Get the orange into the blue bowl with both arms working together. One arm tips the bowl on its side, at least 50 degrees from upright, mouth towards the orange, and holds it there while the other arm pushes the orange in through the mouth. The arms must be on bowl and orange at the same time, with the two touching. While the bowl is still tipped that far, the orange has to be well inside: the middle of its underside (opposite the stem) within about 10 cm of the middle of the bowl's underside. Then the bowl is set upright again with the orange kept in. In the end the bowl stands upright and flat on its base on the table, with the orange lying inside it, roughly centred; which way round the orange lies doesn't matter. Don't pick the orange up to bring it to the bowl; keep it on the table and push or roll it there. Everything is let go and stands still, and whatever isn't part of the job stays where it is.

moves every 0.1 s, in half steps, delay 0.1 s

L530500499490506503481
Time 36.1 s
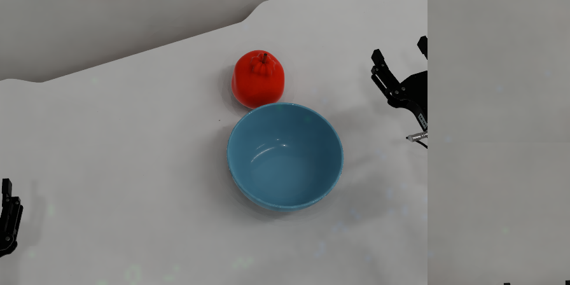C564 R556673370468501595595503532062e585622274 L431662317492496600599507508062e455622209

L561500498481512503481
L559500491479512505488
L556504490479512505500
L564506491476514506500
L561504494479512505500
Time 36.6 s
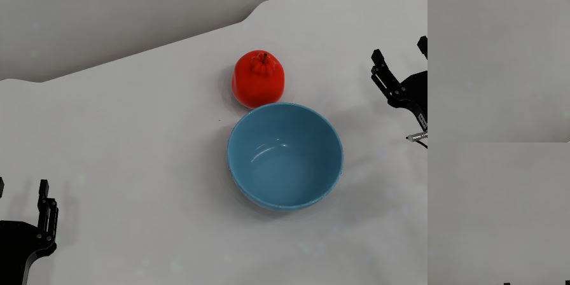C564 R556673370468501595595503532062e585622274 L446662317503512599599510496043e456621194

L557504492481512505500
L563508493478514506500
L561506494481514505500
L560508496481514505500
L566510496478514506500
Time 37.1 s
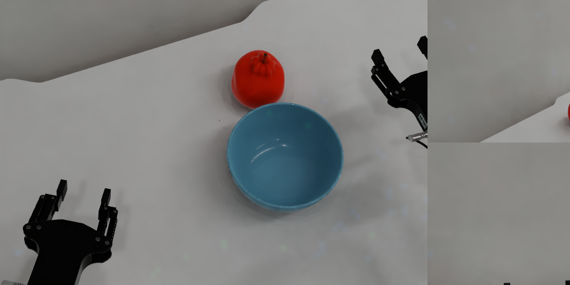C564 R556673370468501595595503532062e585622274 L464664316515532593597511481043e447616190

L562506497481514505500
L562506497481514505500
L564510497478514506500
L563508499481514505500
L561510498481514505500
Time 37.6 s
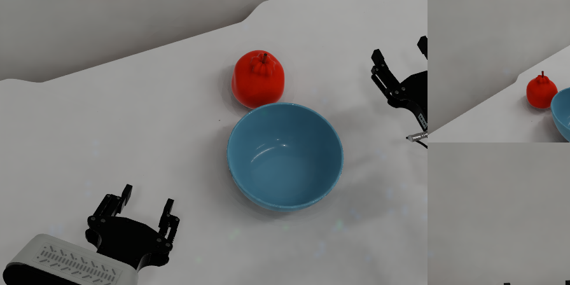C564 R556673370468501595595503532062e585622274 L481667315524550583594510467043e436611200

L566514496479516505500
L564510497481516503500
L561512498481514503500e499490573
L564516497479514505500e508492576
L565514498481512503500
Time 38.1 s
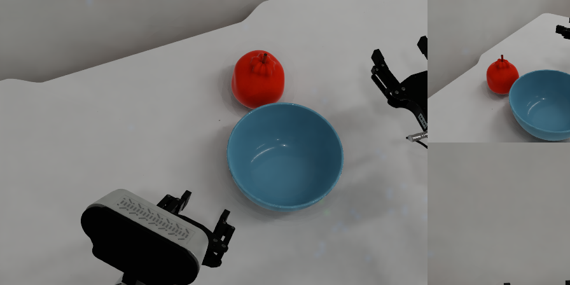C564 R556673370468501595595503532062e585622274 L498671313532566568588506453043e432607218

L539508500490508503500
L530508499491506501500
L529512498488506502500
L533508498490508503500
L524508499492506503500
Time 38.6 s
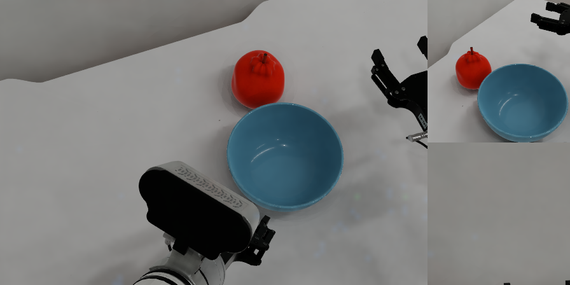C564 R556673370468501595595503532062e585622274 L507673313535573559585502447043e435606230

L520506499495504502500
L515504500496504500500
L515506500496504500500
L513506499495504502500
L516504498
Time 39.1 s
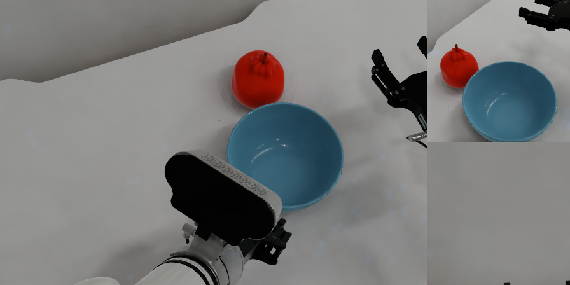C564 R556673370468501595595503532062e585622274 L511675312536576554583500444043e437604236

L513504501497502501500
L506502500
hold
hold
hold
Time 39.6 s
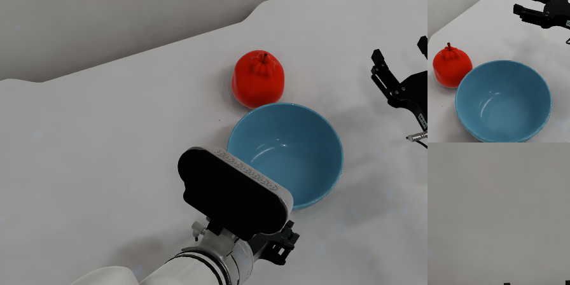C564 R556673370468501595595503532062e585622274 L513675312536577553583500444043e439604238

hold
L527502513509508499500
L554504528519516501500
L548504521515514500500
L543510521515514500500
L544518530522518500500
L546528529522518498495
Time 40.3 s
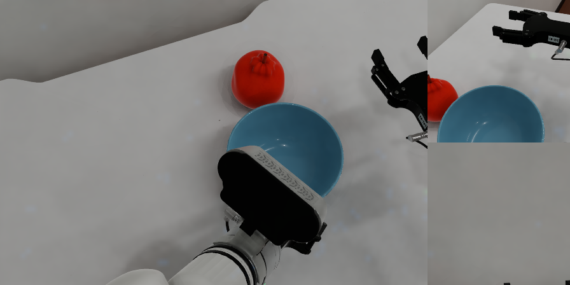C564 R556673370468501595595503532062e585622274 L525677319544567559574511433043e445608239

L535532525518514498495
L527532519514512501500
L515516510508508501500
L510516506
L509516510
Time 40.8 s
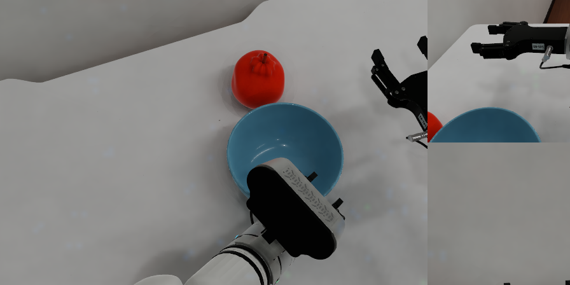C564 R556673370468501595595503532062e585622274 L530683324549561562568518429039e452611240

L509518510
L509514510
L508512507
L509510506
L508510507
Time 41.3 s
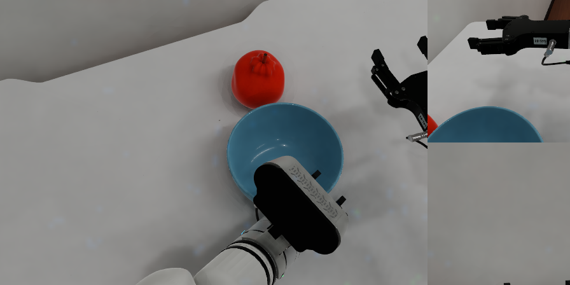C564 R556673370468501595595503532062e585622274 L532687326549561562568518428039e456612241

L507510509
L504506506
hold
hold
hold
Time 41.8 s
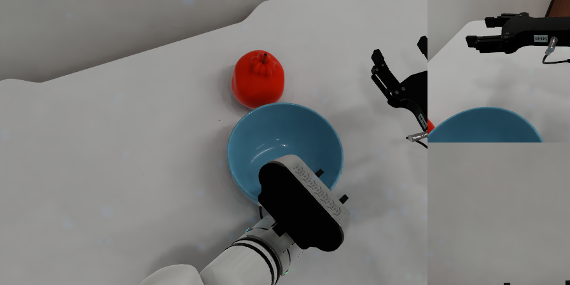C564 R556673370468501595595503532062e585622274 L533689327550561562567518428039e458612242

hold
L500500500500498500461
L500500500500498500461
L501502498498500499475
L500502500500500500494
L498502499500500500495
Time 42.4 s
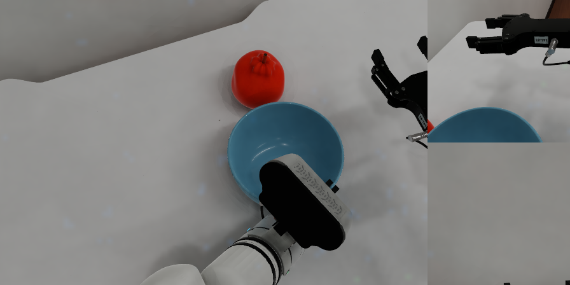C564 R556673370468501595595503532062e585622274 L533688327550561562568518429006e458611243

L498502499500500500495
R484502507503492486488 L486498497502508512495
R470506512505484472488 L474494494502518522495
R460506514504480467492 L465490497504520527495
R464506516506480468500 L462488502506520528495
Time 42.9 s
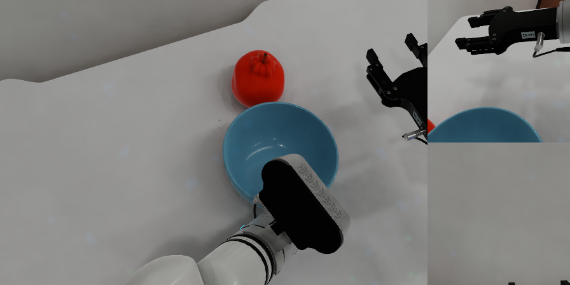C564 R551675372460505591590487541051e585622276 L529688326547566558558527423006e454605248

R469504518507482466500 L461492502504522527495
R468506515507482466500e525474545 L457492505504522527495
R468506515504480467500e531468553 L454494508506522528495
R469506513504480467500e531462557 L452494507506522528495
R476500518506482468500 L450494508505522526495
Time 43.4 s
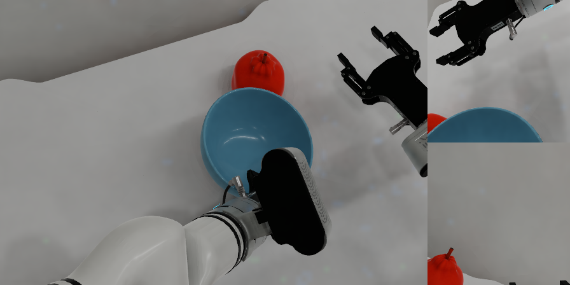C564 R543677375447515584573459554050e588617284 L517688326539576552533541415006e450591258

R476504516506482468500 L449494510505522526495
R475508514506480468500 L445496513506522528495e502460518
R473508513507480466500 L445498515506522528495e495476507
R474508511505482465500 L444500516501516524495
R476508512504482467500 L441498519503514525495
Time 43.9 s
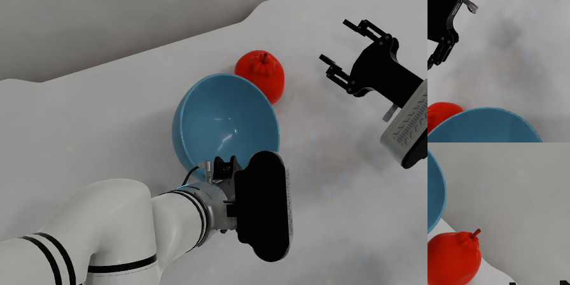C564 R537680377440526576550438561050e590610293 L504688327531582548505549413006e450582262

R480508513506482468500 L441498519504514523495
R478510511507480466500 L441502518503520525495
R477510508506480468500 L441502519503516525495
R479510509506482468500 L442500522505516526495
R480512507505482465500 L444500523505520526495
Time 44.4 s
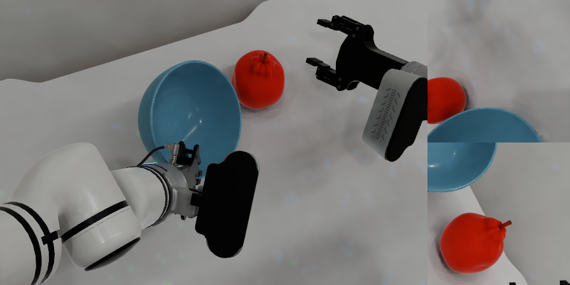C564 R531684379439543566515424563050e588601301 L488689332517587547475550417006e449579263

R480512507504480467500 L445500524505518526495
R483510510506482468500 L447500524505516526495
R482512508507482466500 L452500524504520527495e502518494
R483514504506482468500 L455502525503520525495e503522493
R485512505505482470500 L459504522504516523495
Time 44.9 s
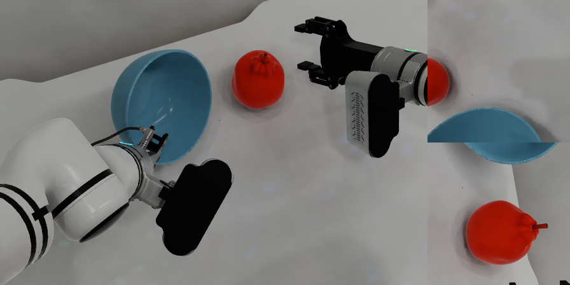C564 R526688380444558559480421558050e582594306 L474689338505588548447543426006e450580263

R490508504503488482500 L475502514503508514495
R488506502503488482500 L483500515503512514495
R492512499504488478500 L480500518502514516495e503522493
R487508499503488482500 L481498516503510514495e502526490
R490508498501492487500 L488502508502504507495
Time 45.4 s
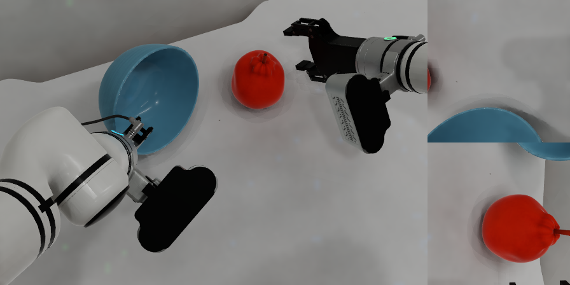C564 R525691381449566555461425554050e577591308 L467689342497587550435536433006e452584263

R491504501503492488500 L491502507501506509495
R492506499503492488500 L491500512503508510495
R494506500503492488500 L490498513502510512495e505520493
R494508500503492486500 L490498513503508510495e504524491
R492508499503492486500 L491502507501506509495
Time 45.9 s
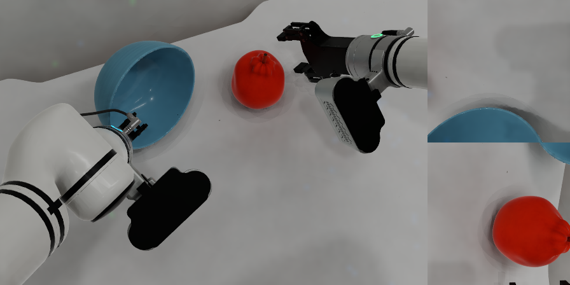C564 R524692381453571553449429549050e574590308 L464689344493586551428531438006e453587262

R492504499501494492500 L493502506502504507495
R496500500 L500498506
L503498503
L503498503
hold
